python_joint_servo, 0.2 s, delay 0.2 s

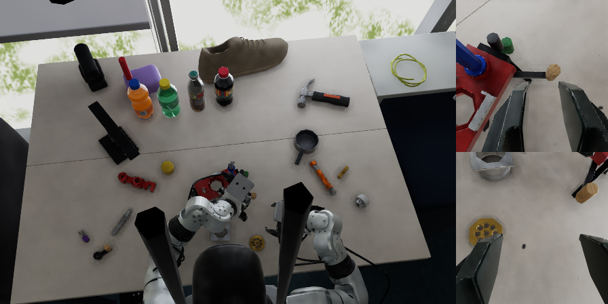R joints -10 -41 -3 -38 -5 50 77, 240 -121 82, 32 64 -70, 94 -32 14, 64. L joints -58 15 -29 -8 -94 78 62, 302 -50 106, 54 -47 -70, -67 -75 -1, 24. Camera -27 12 1047, 44 -3 -90, -8 -100 -1
right.servo_j([-0.177, -0.720, -0.061, -0.669, -0.080, 0.864, 1.351])
right.gripper.move(0.064)
left.servo_j([-1.021, 0.257, -0.498, -0.147, -1.649, 1.362, 1.091])
left.gripper.move(0.024)

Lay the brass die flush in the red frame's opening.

right.servo_j([-0.083, -0.811, 0.128, -0.808, -0.046, 0.986, 1.274])
left.servo_j([-0.845, 0.605, -0.326, -0.437, -1.534, 1.328, 0.838])
left.gripper.move(0.025)
